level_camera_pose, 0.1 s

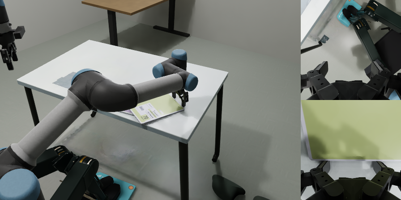R 154 870 1220, 5 100 3, -49 0 87, 85. L -620 574 1098, 1 100 -2, 20 -2 -98, 85. Camera 877, 0 58 82, 100 0 0
R539718555505600503451500587085 L345644525501600498520498402085

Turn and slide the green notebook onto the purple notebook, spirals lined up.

R538716555504600503451500587085
